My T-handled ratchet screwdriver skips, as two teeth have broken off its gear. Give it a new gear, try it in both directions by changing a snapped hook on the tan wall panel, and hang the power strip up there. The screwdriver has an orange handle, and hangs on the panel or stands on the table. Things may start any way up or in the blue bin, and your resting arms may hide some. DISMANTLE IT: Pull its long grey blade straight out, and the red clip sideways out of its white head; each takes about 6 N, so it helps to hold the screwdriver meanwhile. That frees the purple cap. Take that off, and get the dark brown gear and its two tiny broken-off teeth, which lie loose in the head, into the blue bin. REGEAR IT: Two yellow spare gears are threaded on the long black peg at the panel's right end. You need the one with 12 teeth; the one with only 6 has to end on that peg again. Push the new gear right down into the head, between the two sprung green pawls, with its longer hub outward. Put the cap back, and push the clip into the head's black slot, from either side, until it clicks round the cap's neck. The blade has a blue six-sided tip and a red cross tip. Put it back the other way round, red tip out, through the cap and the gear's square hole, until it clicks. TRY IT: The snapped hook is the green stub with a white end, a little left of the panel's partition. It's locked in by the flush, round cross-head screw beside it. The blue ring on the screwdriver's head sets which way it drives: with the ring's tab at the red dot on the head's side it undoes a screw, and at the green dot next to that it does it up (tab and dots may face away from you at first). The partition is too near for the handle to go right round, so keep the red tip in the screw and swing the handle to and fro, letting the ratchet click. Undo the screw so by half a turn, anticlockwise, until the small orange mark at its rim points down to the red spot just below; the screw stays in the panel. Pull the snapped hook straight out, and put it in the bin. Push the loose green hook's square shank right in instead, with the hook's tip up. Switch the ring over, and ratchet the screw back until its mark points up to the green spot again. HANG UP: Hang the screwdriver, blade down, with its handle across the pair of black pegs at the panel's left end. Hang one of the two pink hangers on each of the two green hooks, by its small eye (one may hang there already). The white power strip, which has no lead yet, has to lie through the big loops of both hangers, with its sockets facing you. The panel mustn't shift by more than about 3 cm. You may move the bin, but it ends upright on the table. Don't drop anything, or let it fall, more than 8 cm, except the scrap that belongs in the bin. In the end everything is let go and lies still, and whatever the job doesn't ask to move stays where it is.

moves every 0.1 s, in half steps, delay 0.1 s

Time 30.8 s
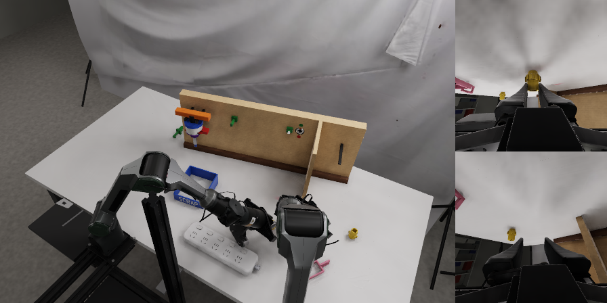C544 R578735416563571532454501589041 L537744418562570534454497589024

L500498500500500500515
hold
hold
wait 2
R541498482500514500500 L483480490
R581496467500526500500 L465460481498500499500
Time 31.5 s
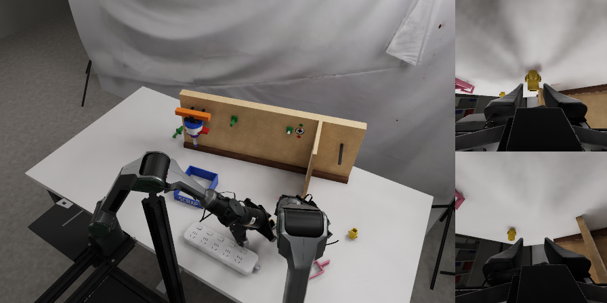C544 R578735416563571531455501589041 L536744417562570534454497589039

R609496454500536500500 L453460481481488496500
R617496449500540500500 L453472486465476493500
R577498465499528502500 L462492493451464489500
R537500480499514502500 L470506496443458487500
R510502492 L480512502438454484500
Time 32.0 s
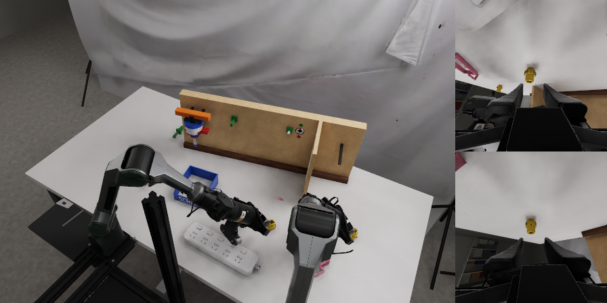C544 R597734409568571518474501597041 L528737415561573531442513581039

R499502497 L484510504438454484500
L487506502437452481500
L489504503437452481500
L492500502437452481500
L493496503438452479500
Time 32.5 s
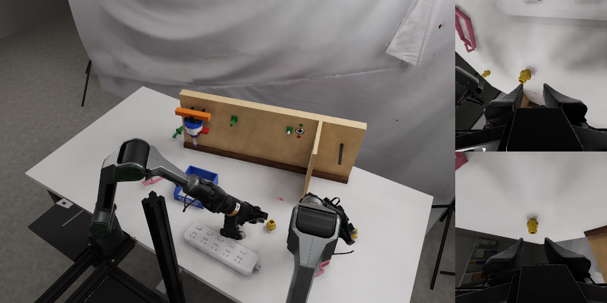C544 R597734408568571517475501597041 L524739417560577521423549540039

L495492504438452479500
L497490505439450477500
L498488508439450477500
L499486509439450477500
L500482512440450476500
